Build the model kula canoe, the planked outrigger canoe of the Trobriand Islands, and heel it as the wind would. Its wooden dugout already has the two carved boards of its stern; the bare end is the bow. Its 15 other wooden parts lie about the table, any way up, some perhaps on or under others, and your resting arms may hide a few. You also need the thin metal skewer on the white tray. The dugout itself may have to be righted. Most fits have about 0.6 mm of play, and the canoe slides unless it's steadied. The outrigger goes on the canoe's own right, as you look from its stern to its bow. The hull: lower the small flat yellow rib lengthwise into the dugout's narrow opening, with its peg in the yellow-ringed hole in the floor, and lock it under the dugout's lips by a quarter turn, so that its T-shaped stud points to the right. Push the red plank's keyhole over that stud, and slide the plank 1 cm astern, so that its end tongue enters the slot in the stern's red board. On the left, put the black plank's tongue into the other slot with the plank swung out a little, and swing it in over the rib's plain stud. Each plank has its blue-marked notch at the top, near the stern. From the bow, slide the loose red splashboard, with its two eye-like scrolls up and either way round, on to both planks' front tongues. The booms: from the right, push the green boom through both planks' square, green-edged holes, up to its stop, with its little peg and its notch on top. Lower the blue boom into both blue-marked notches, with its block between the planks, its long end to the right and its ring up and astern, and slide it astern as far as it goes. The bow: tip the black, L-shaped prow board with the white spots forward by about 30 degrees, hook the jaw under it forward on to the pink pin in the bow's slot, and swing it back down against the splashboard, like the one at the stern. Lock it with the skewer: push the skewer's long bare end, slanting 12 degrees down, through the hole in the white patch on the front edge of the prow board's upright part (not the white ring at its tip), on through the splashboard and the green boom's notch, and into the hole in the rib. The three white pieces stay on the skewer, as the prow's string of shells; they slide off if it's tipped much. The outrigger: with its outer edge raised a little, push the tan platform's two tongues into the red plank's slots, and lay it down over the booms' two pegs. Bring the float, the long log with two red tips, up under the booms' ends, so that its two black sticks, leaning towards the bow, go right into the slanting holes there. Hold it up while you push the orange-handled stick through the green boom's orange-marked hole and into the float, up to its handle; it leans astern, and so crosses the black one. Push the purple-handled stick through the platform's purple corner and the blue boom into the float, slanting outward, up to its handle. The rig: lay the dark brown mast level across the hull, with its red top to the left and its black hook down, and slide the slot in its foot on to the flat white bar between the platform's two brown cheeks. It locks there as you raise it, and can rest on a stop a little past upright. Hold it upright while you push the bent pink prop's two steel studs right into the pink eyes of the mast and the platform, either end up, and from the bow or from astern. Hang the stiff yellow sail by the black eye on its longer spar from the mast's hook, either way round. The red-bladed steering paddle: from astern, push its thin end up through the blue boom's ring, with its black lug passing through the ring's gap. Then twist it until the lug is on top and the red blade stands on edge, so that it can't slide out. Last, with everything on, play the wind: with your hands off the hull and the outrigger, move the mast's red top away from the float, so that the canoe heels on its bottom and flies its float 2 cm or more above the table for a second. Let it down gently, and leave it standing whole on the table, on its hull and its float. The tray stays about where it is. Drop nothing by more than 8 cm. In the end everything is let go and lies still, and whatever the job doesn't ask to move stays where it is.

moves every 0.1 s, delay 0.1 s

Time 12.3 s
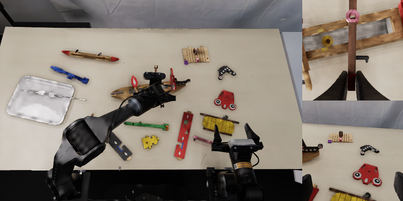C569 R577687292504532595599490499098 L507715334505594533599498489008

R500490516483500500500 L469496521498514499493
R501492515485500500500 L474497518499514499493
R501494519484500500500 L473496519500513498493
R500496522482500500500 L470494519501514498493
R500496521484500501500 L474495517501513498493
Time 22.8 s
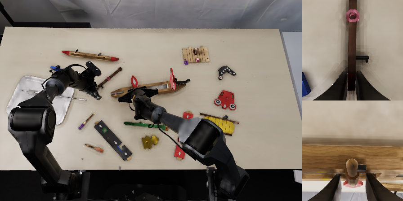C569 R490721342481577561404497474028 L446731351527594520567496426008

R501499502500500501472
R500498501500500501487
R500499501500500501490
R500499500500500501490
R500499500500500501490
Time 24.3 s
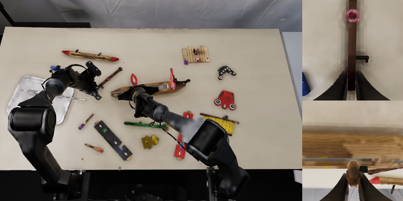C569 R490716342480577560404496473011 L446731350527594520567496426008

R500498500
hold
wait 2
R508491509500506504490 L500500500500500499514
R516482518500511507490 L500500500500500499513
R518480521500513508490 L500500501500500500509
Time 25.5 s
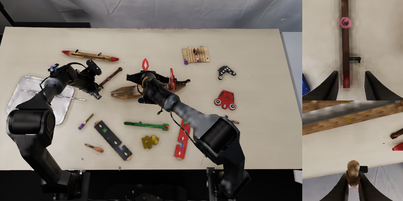C569 R502703355484573567402481498011 L449726350530594518563495422030

R524478518501514510490 L536477504503512496509
R526477518501515511490 L537476503503513496509
R525479516502514510490 L535477503503512496505
R525479515502513510490 L537476501503512495511
R525479514502513510490 L540474499503513495510
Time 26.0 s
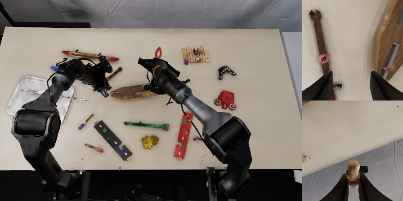C569 R513694362489569571407468517011 L462719350536592515548495413043

R526478514502513511490 L543472498503515494505
R518484510501510508490 L532479499503511495500
R518486509501510508490 L532480497503510495507
R521485509501511509490 L536479495503512495507
R526482510502513510490 L543476493503514495500
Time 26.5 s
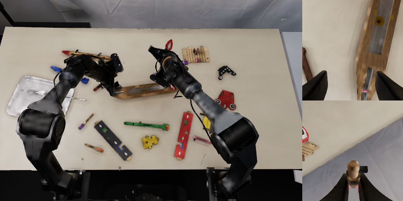C569 R523686367493567574414458530011 L476712349542590510533495406055

R520486508502510508490 L534480494502511495500
R521487507502510508490 L535490494502510495512
R523488507501511509490 L539499494502510495512
R527487508501513511490 L544503494502511495506
R528488507501514511490 L540515497502508497500
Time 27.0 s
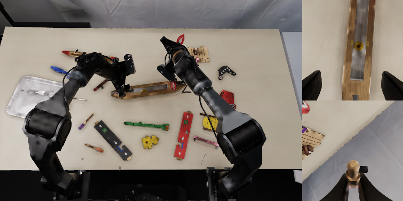C569 R533681370498565576425449541011 L490709345548588505517496402068

R528489505501514511490 L533524501501504498500
R528491505500513511490 L527532506
R519494503500509508490 L520522507502499498500
R524496503500512510490 L513510506503499498500
R530496502499516513490 L508500505502499498500
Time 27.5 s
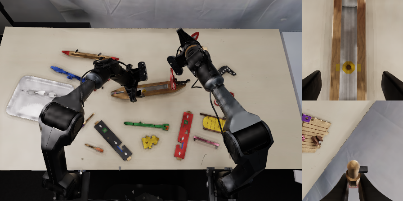C569 R544677372503564576440440553011 L500719344549587501511495401068

R538499501498520515490 L505498503
R540503499497521516490 L505498502
R538507497497521516490 L505498502
R536511495497520516490 L505498502
R534516492495520515490 L504498502
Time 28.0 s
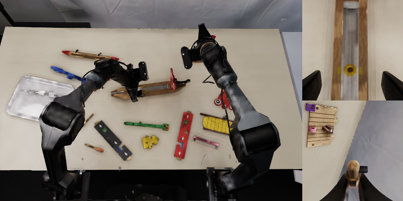C569 R560677372511568573468433567011 L501719344549587502512496401068

R533520490494520515490 L503499502
R532521488494521515490 L502499502
R531521487495521515490 L501499502
R530521487495521515490 L501499501
R529520486495521515490
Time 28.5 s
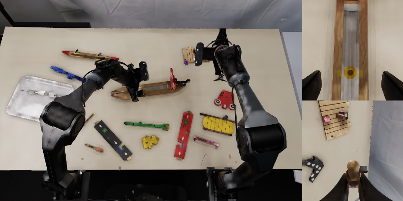C569 R574684368517575564501435576011 L502719345550587502512496401068

R529519485495522515490
R528519484495522515490
R526519484496522514490
R525519483496522514490
R524518483496522514490
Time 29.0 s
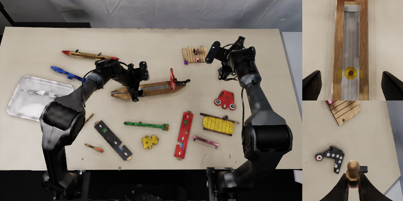C569 R586690362520582553536443574011 L502719345550587503512496401068

R523517482496522514490
R522517481497522514490
R521517481497522514490
R520517481497523514490
R519516481497523513490
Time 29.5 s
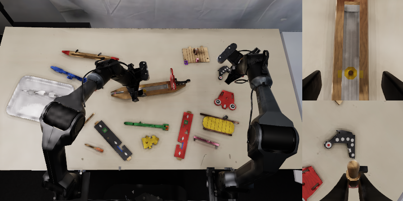C569 R596696354519588543566456561011 L502719345550587503512496401068

R518516480497523513490
R517515480497522513490
R511511486497515509490
R509510487498514508490
R507510488498514508490
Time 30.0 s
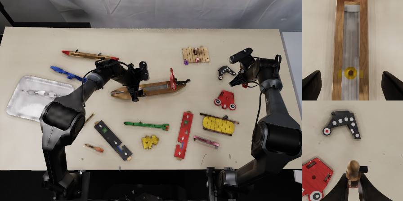C569 R603701347517592535586469541011 L502719345550587503512496401068

R508510487498514508490
R506508490498511506490
R504507491498509505490
R504507492499509505490
R504508491499509505490
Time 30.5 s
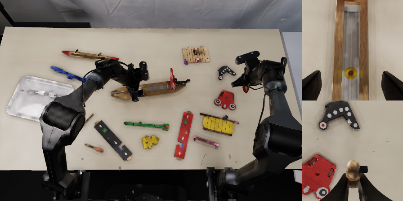C569 R606703344514594531593476529011 L502719345550587503512496401068

R504507491499509505490
R504507492499509505490
R504506493499508505490
R502505494499506504490
R500505496499503502490
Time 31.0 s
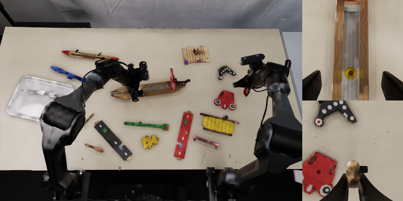C569 R608704341512595529596482519011 L502719345550587503512496401068

R499504497
R499504498
R499504498
R499504498
R499503498
R500502499
hold
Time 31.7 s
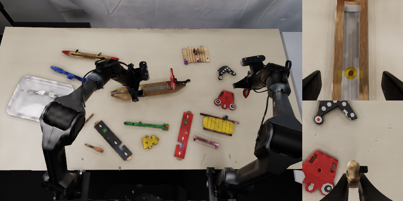C569 R607705340512595528597483518011 L502719345550587503512496401068

hold
hold
R504503495499508504490
R509506488498515508490
R511509483498520511490
R511510480497521512490
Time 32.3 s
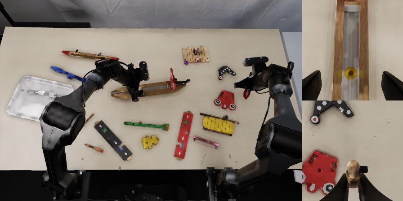C569 R609706338510596527599488508011 L502719345550587503512496401068

R509510480496522512490
R508509480496522512490
R507508480497522512490
R507508480497521512490
R506507481497521512490
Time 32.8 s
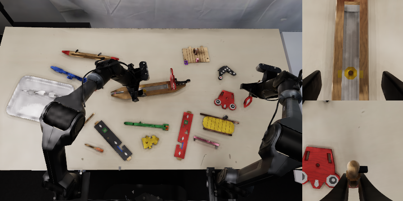C569 R613710330502598521597503476011 L502719345550587503512496401068

R505506481497522512490
R504505482497522512490
R503505482497522512490
R503505482497521512490
R503505482497521512490
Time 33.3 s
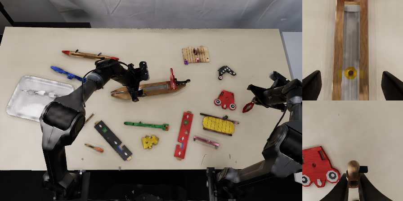C569 R616712323494598519583516447011 L502719345550587503512496401068

R502504483497521512490
R501503484497521513490
R501502484497521513490
R500502485497521513490
R500502485497522513490
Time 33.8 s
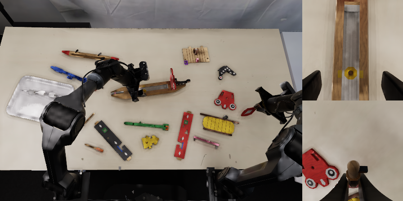C569 R618714317484597520559525423011 L502719345550587503512496401068

R499502485498522513490
R499502486498521513490
R499501487498521513490
R499500487497520513490
R498500487497521513490
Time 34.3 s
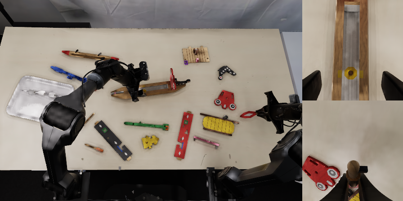C569 R618715312475594523527530409011 L502719345550587503512496401068

R498500488498521513490
R498500488498521514490
R498499489498520514490
R498498490498520514490
R497498490499520514490
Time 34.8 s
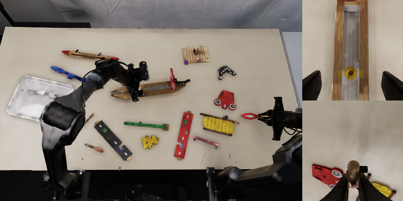C569 R619715307468590530492529405011 L502719345550587503512496401068

R497498491499520515490
R498497491499520515490
R498496492499520515490
R498497492499520515490
R497496492499520515490
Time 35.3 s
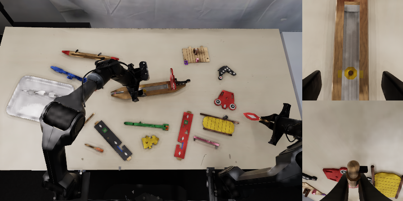C569 R620714304463585539459523412011 L502719345550587503512496401068

R498496493500520515490
R498496494500520516490
R498498496501520516490
R498499497501519516490
R497506502502519517490
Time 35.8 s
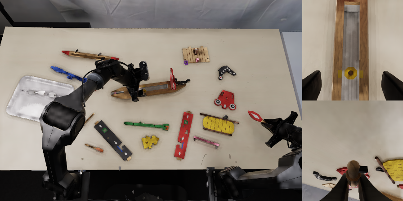C569 R621713302462578550431512428011 L502719345550587503512496401068

R496512505502519517490
R494520508502513513490
R494523508501508508490
R495523507500504504490
R494520507500502503490
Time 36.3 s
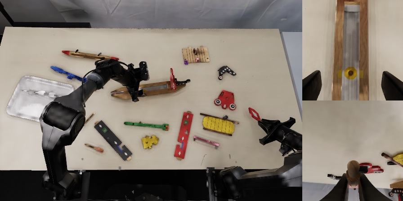C569 R620718304462571560416501445011 L502719345550587503512496401068

R494516506
R493514505
R494512504
R493512504
R493511504500499502490
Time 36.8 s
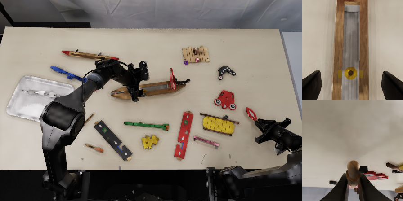C569 R619723305462570561415500447011 L502719345550587503512496401068

R493511504
R494509503
R495506502
R495504501
R494504501
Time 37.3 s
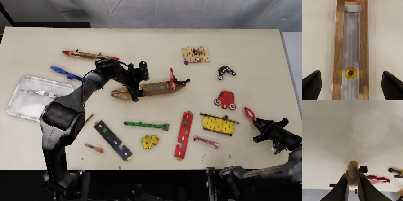C569 R619726306463570561415500448011 L502719345550587503512496401068

R494504501
R495504501
R496503500
R497501500
hold
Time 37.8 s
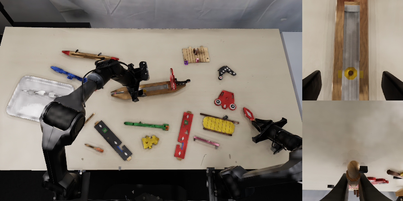C569 R618727306461570560415499447011 L502719345550587503512496401068

hold
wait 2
R501503501
R502505501501501500490
R503507502
R504507502
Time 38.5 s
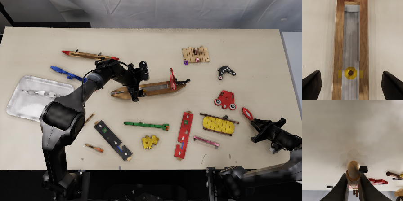C569 R618728307461569561415498447011 L502719345550587503512496401068

R503508501
R503508500
R503505500
R503504499
R503504498
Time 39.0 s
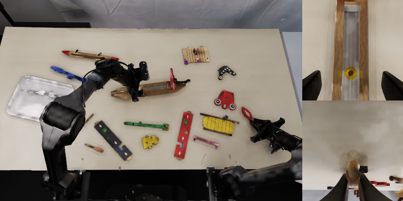C569 R618729307461568562415499447011 L502719345550587503512496401068

R503504498
R503504498
R502504498
R502504498
R502504499
R502504499 L506509502
R502504499 L512518504500501499500
R502504498 L511516503
R502504498 L509517502
R502504499 L509516502
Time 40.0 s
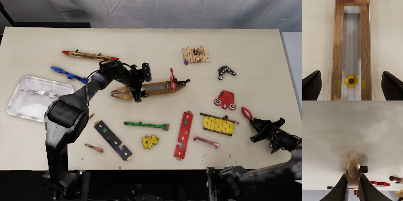C569 R618729307461568562415499447011 L505723345550586502511496401068

R502504499 L508514502
R502504499 L506512501
R502504499 L503508501
R502504498 L501505501
R502504498 L500503501
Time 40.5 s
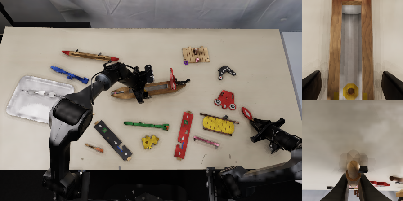C569 R618729307461568562415499447011 L507727346551586502511496401068

R502504499 L500502501
R502504499 L500502500
R502504499 L500502500
R502504498 L500503500500500500460
R502504498 L500502500500500500460
R502504499 L500501500500500500460
R502504499 L500501500500500500460
